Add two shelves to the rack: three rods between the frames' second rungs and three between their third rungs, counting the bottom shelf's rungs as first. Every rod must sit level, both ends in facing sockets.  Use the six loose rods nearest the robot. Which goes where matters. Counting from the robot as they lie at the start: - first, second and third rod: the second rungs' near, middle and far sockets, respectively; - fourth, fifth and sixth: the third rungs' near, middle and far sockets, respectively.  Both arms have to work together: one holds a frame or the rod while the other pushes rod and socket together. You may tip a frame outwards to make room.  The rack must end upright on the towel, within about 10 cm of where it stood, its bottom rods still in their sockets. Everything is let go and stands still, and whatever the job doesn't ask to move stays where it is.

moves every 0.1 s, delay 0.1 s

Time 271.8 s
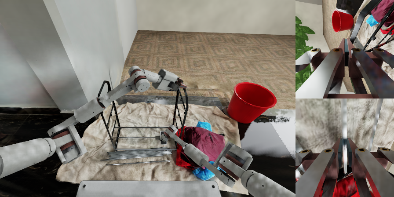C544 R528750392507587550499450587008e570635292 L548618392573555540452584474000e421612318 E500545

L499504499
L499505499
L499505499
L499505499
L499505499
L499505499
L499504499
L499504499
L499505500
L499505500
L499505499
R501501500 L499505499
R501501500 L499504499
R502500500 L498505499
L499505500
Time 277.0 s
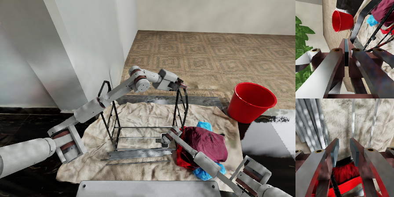C544 R527736377505589545501455589032e586644282 L548618392573555540452584474000e421612318 E500545

R501492489499500501500 L499504499
R502493488 L499505499
R501491489499500501500 L499505500
R501494492 L499504500
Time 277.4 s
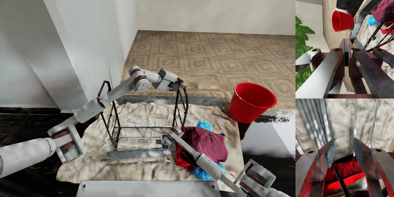C544 R527733372503590544502456590033e589646279 L548618392573555540451584474000e421612318 E500545

R502494492 L499505499
R502492489499500500500 L499505499
R502492488 L499505499
R501492489498500500500 L499505499
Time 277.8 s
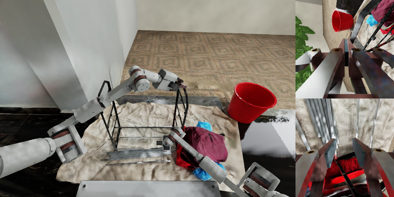C544 R527730368503590543502457590033e591647277 L548618392573555540451584474000e421612318 E500545

R501491489 L499504499
R502491489 L499505499
R502492489499500501500 L499505499
R502492489 L499504499
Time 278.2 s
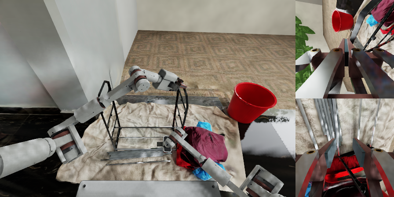C544 R528726364503591541502459591033e593648275 L548618392573555540451584474000e421612318 E500545

R502491489499500500500 L498504500
R502492489498500500500 L499505500
R502491489 L499505499
R502491489 L499505499
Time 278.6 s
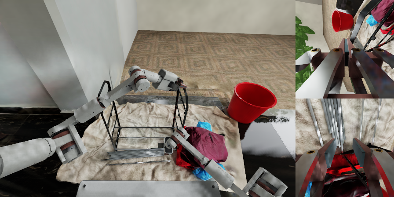C544 R529722359502592539502461592033e595649273 L548618392573555540452584474000e421612318 E500545

R502492489499500501500 L499505499
R502492489 L499505499
R502492489499500500500 L499504499
R502491489498500500500 L499505499
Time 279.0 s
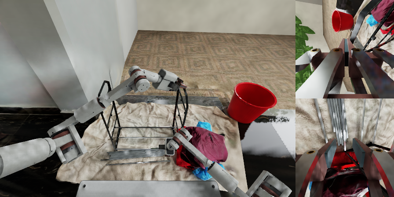C544 R529719354502593538502462593033e598649271 L548618392573555540451584474000e421612318 E500545

R502491489 L499505500
R502491489 L499504500
R502491488499500500500 L499505499
R502491489498500501500 L499505499
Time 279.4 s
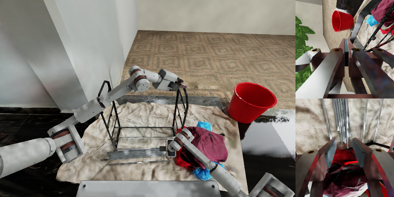C544 R530715350502593536502464593033e599650269 L548618392573555540451584474000e421612318 E500545

R501492490 L498504499
R501496494 L499505499
R500499498 L499505500
L499505499
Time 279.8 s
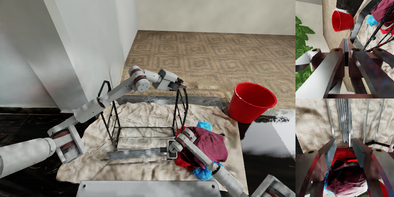C544 R530713347500594535503465594033e600650268 L548618392573555540451584474000e421612318 E500545

L499505499
L499504499
L499504499
L499505500
L499505500
L499505499
L499505499
L499504499
L499505499
L499505499
R501500500500501500500e500500500 L499505499
R502499501501503501500e501500500 L499505500
R504498503502506502500e503500499 L499504500
R506498504503509502500e504500499 L499504499
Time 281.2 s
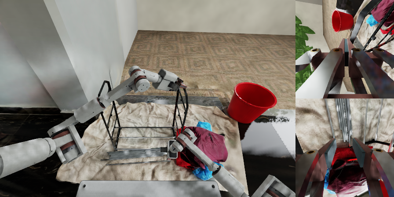C544 R531713348501593536508464593033e601650268 L548618392573555540452584474000e421612318 E500545

R507497505504511503500e506500498 L499505499
R508496505504512504500e508500497 L499505499
R510496506505514505500e510500497 L499505499
R510494507506516507500e511500496 L499505499
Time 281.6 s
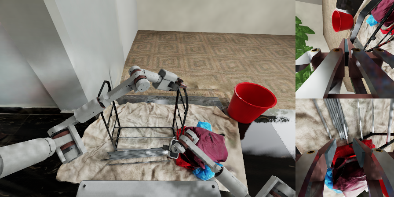C544 R535711350503591542529459587033e604650267 L548618392573555540451584474000e421612318 E500545

R512494507506517507500e512500496 L499504499
R512493507507518508500e512500496 L499504499
R512492507507518509500e513500495 L499505499
R512491506507518510500e514499495 L499505499
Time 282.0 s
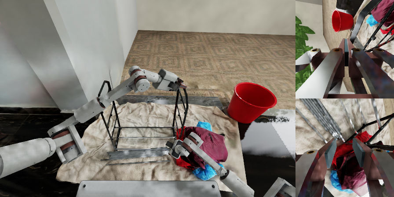C544 R539708353504587550556457571033e609650265 L548618392573555540451584474000e421612318 E500545

R512490506508519511500e514499495 L499505500
R512490506508519511500e514499495 L499504500
R511490505507518512500e514499495 L499504499
R510490504508517513500e514499494 L499505499
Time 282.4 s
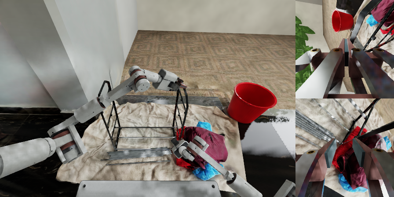C544 R544703356504581559581463546033e614650263 L548618392573555540451584474000e421612318 E500545

R510489504508517513500e514499494 L499505499
R509490503507516512500e513498495 L499505499
R508489503506514512500e512498495 L498505499
R507490501506513512500e513498494 L498505500
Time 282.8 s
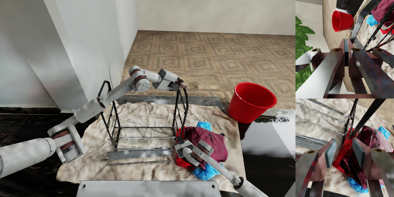C544 R547698358504575566595477521034e620649261 L548618392573555540452584474000e421612318 E500545

R507491501506512512500e512498495 L499504500
R506491501505510511500e511498495 L499505499
R506492501504509510500e509498496 L499505499
R504494500503508508500e507499497 L499504499
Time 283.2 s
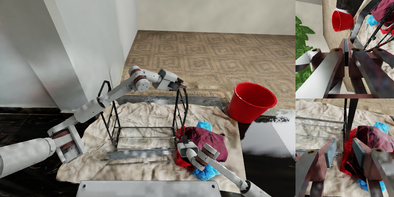C544 R550694358503570571600493503034e624648259 L548618392573555540452584474000e421612318 E500545

R503495499503506506500e505499498 L499504499
R502496500502504505500e505499498 L499505499
R502498500501502503500e503499498 L499505499
Re501500499 L499505500
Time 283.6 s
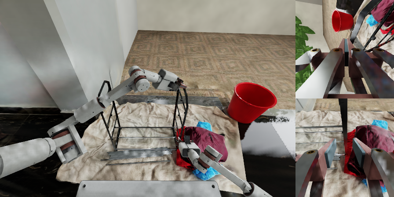C544 R551693358502568573600500497034e626648258 L548618392573555540451584474000e421612318 E500545

L499505499
L499505499
L499505499
L499504499
L499505500
L499505500
L499504499
L499504499
L499505499
L499505499
L499505499
L499505499
L499505499
R499505504 L499505500
R499509509 L499505499
R500509510 L499504499
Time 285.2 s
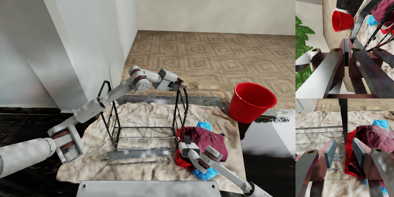C544 R551694360502568573600501497034e626648258 L548618392573555540452584474000e421612318 E500545

R499508509 L499504499
R499508508 L499505499
R499505505 L499505500
R499504505 L499505500
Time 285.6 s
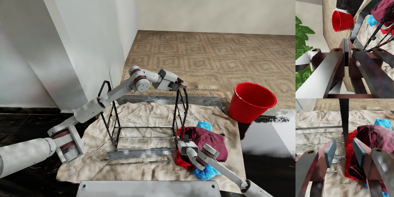C544 R551697363502568573600500496034e625648260 L548618392573555540452584474000e421612318 E500545

R499505506 L499505499
R500505506 L499504499
R500505505 L499505499
R500505505 L499505499
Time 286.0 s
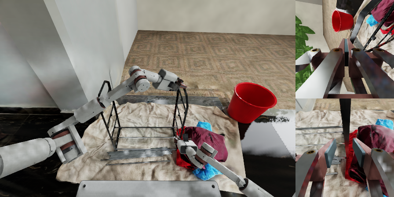C544 R551699365502568573600500497034e624648261 L548618392573555540452584474000e421612318 E500545

R499505505 L499505499
R499504504 L499504499
R500502503 L499505499
R500502503 L499505499
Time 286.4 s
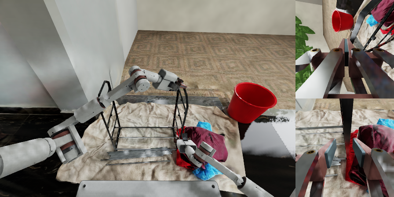C544 R550700367502568573600500496034e623648262 L548618392573555540451584474000e421612318 E500545

R500503503 L498505500
R500503503 L499505499
R500502503 L499504499
R500502503 L499504499
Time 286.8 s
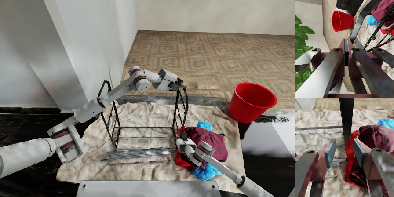C544 R550701368502568573600500496034e623648262 L548618392573555540452584474000e421612318 E500545

R499503503 L499505499
R499503503 L499505499
R500503502 L499505499
R498502501 L499504500
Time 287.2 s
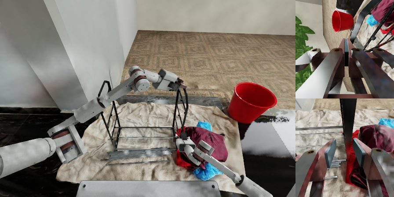C544 R550703369502568573600501497034e622648263 L548618392573555540451584474000e421612318 E500545

R496500501 L499505500
R496500500 L499505499
R497500501 L499505499
L499505499
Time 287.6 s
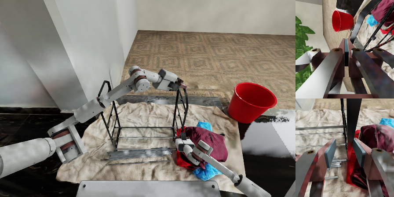C544 R549703369503568573600500496034e621648263 L548618392573555540451584474000e421612318 E500545

Re497502496 L499505499
Re498502496 L499505499
L499505499
L499505499
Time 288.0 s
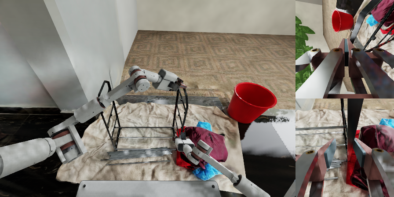C544 R549703370503568573600500496034e621648263 L548618392573555540451584474000e421612318 E500545

L499504499
L499505499
L499505499
L499504499
L499505499
L499505499
L499504499
L499504499
L499505499
R499500500 L499505499
R498500500 L499505500
R497501500 L499505500
R497500500 L499505499
R498500500 L499505499
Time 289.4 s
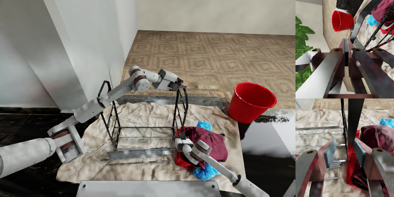C544 R549703370503568573600500496035e620648263 L548618392573555540451584475000e421612318 E500545

L499504499
L499504499
L499505499
L499505499
L499505499
L499504499
L499505499
L499505499
L499505499
L499505499
L499504499
L499504499
R499500500 L499505500
R498500500 L499505499
R498500500 L499505499
R498500500 L499505499
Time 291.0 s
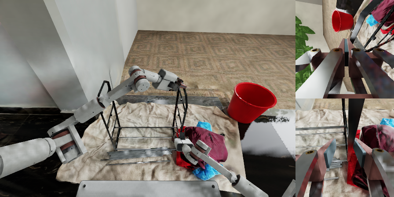C544 R548703370503568573600500496035e619649263 L548618392573555540451584475000e421612318 E500545

L499505499
L499504499
L499505499
L499505499
L499504499
L500505499
L500505499
L499505499
L499505499
L499505499
L499505500
L499505499
L499505499
R502497496500500500490 L499505499
R505493492500500500490 L499504499
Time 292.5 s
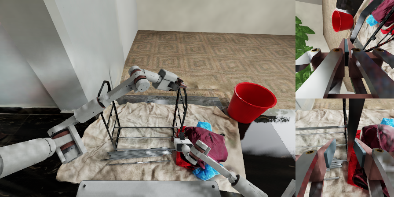C544 R548702369503568573600500496032e619649263 L548618392573555540451584475000e421612318 E500545

R505493493500500500493 L499504499
R502493492 L499505499
R501492491 L499505499
R501491490 L499505499
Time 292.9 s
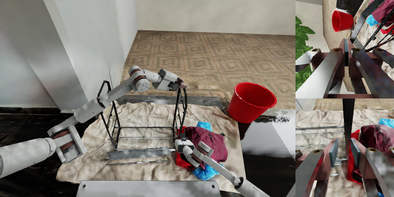C544 R548699365502568573600501497025e621649261 L548618392573555540451584475000e421612318 E500545

R501491490 L499505499
R501492491 L499505500
R501492491 L499505500
R501491491 L499505499
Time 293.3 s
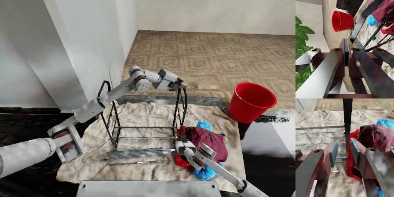C544 R547695361502568573600501497025e622649259 L548618392573555540451584475000e421612318 E500545

R501491490 L499505499
R501491490 L499504499
R500491491 L499505499
R501495495 L499505499
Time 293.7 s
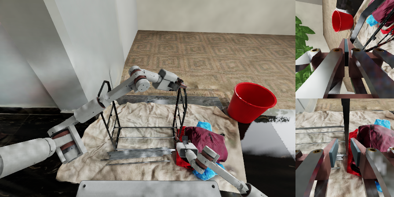C544 R547691357502568573600501497025e623649258 L548618392573555540451584475000e421612318 E500545

L499505499
L499505499
L499504500
L499505500
L499505499
L499505499
L498505499
L499504499
L499504499
L499505499
L499505500
L499505500
R499502500500499499500e499500501 L499505499
R497505501499498497500e497500503 L499505499
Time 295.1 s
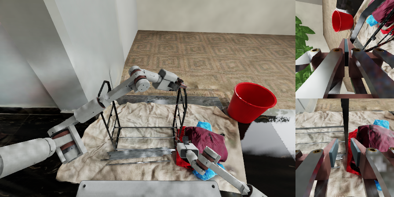C544 R548691357502568573600500497025e623649258 L548618392573555540452584474000e421612318 E500545

R495510502497496496500e495501505 L499504499
R493514503496494494500e493500508 L498505499
R492517503495492492500e492500510 L499505499
R489520504494489491500e490500512 L499505500
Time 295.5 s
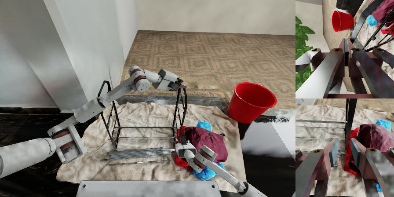C544 R546697357502572569599491507025e620649260 L548618392573555540451584474000e421612318 E500545

R488523504493488489500e488500514 L499505500
R487525504492487488500e485499516 L499504499
R485526504492485488500e485499517 L499505499
R486527504492484488500e485498518 L499505500
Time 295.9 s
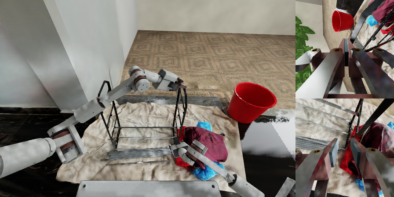C544 R540708359502579561592475529025e614649267 L548618392573555540452584474000e421612318 E500545

R486527504491483488500e483497519 L499504499
R485525503490481487500e481496520 L499505499
R486524503490481487500e481495520 L499505500
R486523503491481489500e481495520 L499504499
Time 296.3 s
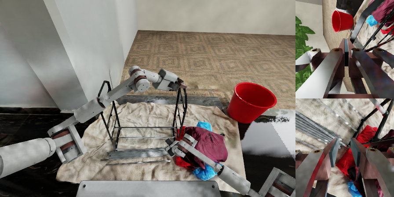C544 R535719360503587549574465557025e607647275 L548618392573555540452584474000e421612318 E500545

R487522503491481489500e482494519 L499505499
R489520503491481489500e481493519 L499505500
R489517503491481491500e482493518 L499505499
R490515503492481492500e483492517 L499505499
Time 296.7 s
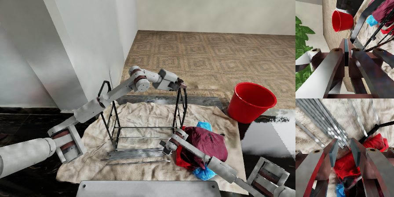C544 R530728360505593538547465581025e600644282 L548618392573555540452584474000e421612318 E500545

R492513503493482492500e484492517 L499505499
R493511503493484493500e483492516 L499504499
R494509503493485494500e484492514 L498504500
R494508503494486495500e486492512 L498505500
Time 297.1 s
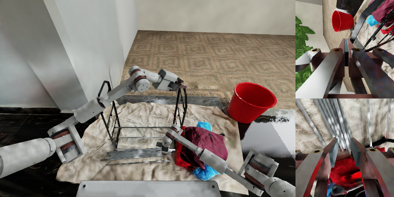C544 R527734361506596529520471593025e593641289 L548618392573555540451584474000e421612318 E500545

R495506503495488496500e488493511 L499505499
R497504502496490496500e489494509 L499505499
R497503502497492497500e491495507 L499505499
R498502502498495498500e494496505 L499505499
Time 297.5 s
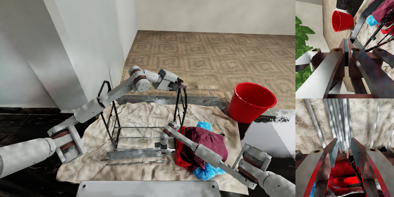C544 R526736362508597523504476597025e589639292 L548618392573555540452584474000e421612318 E500545

R499501502e497498503 L499505499
Re499499501 L499505499
L499504499
L499504499
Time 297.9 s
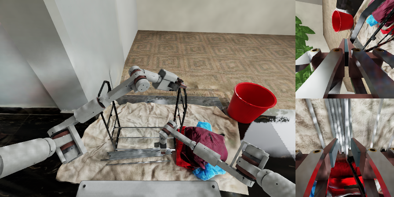C544 R525736362508597523502477597025e587638293 L548618392573555540451584474000e421612318 E500545

L499505499
L499505500
L499505500
L499505499
L499505499
L499505499
L499504499
L499505499
L499505499
L499504500
L499505499
R500506502498499500494 L499505499
R501512504497499500494 L499505499
R501512505e485502494 L499505499
R501511505498500500500e483503492 L499504500
R499509500497501501500 L499505500
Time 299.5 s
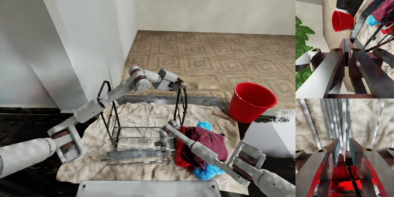C544 R526741365508598520500480598020e583637293 L548618392573555540451584474000e421612318 E500545

R499507502 L499505499
R500508503498500500500 L499504499
R501508503 L499505499
R500506504e488498499 L498505499
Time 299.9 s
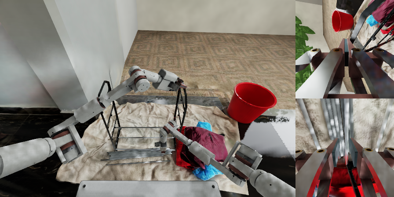C544 R526744366508598517501483598020e579637293 L548618392573555540452584474000e421612318 E500545

R500506502498500500500e488499499 L498505499
R499506502 L499505499
R500505502 L499504500
R500503501 L499505499
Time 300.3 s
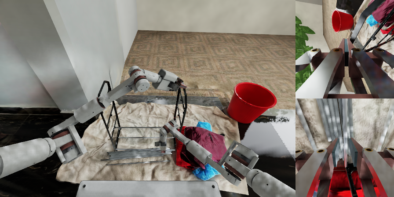C544 R527747367508598516501484599020e575636293 L548618392573555540451584474000e421612318 E500545

R500503501 L499505499
R500504501 L499505500
R500504501499500500500 L499505499
R500504500 L499505499
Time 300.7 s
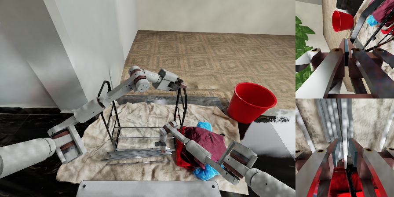C544 R527748367508599515501485599020e574635294 L548618392573555540452584474000e421612318 E500545

R500503501 L499505499
R501504501 L499504499
R501503501 L499505499
R500503500 L499505499
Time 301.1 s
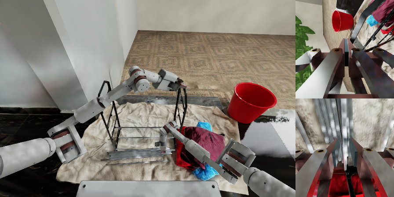C544 R527750368508599515501485599020e572634294 L548618392573555540452584474000e421612318 E500545

R500504500 L499504500
R500504500 L499505500
R500504501 L499505499
R500504501 L499505499
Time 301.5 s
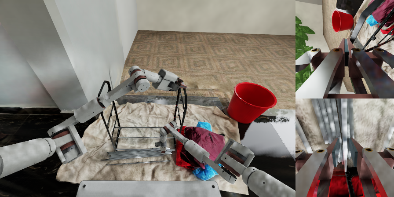C544 R527751368508599515501485599020e571634295 L548618392573555540452584474000e421612318 E500545

R500502500 L499505499
L499505499
L498505500
L498505499
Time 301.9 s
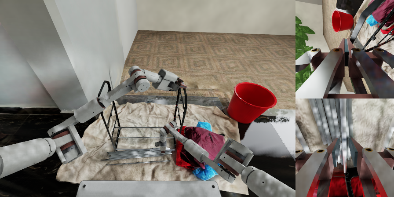C544 R527751368508599515501485599020e570633295 L548618392573555540452584474000e421612318 E500545

L499505499
L499504499
L499505499
L499505499
L499505500
L499505499
L499504499
L499505499
L499505499
L499505500
R501501500499500500495 L499505499
R500501500499500500495 L499504499
R500501500500500500495 L499505499
R500501500500500500495 L499505499
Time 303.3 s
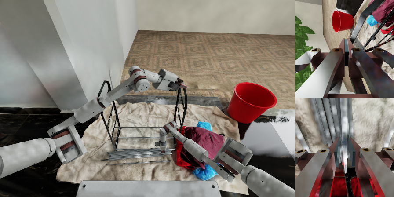C544 R527751368508599514501486599015e570633295 L548618392573555540452584474000e421612318 E500545

R500501500500500500495 L499505499
R500500500500500500495 L499504500
R500500500500500500495 L499504500
R500501500500500500495 L499505499
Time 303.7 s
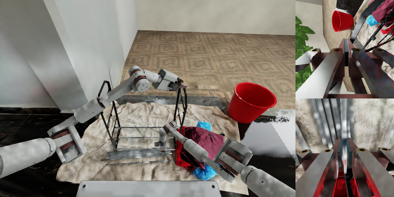C544 R527751368508599514501485599008e570633295 L548618392573555540451584474000e421612318 E500545

R500500500500500500495 L499505499
R500500500500500500495 L499505499
R500500500500500500509 L498505500
L499505499
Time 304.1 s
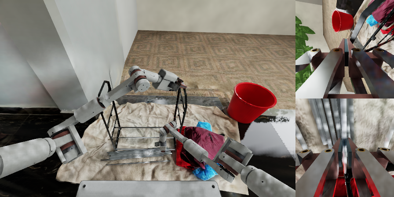C544 R527752369508599514500485599008e570633295 L548618392573555540452584474000e421612318 E500545

L499505499
L499505499
L499505499
L499505499
R499500500 L499504499
L499504500
R499500500 L499505500
R499499501 L499505499
R500497502 L499505499
R500497502500500499500 L499505499
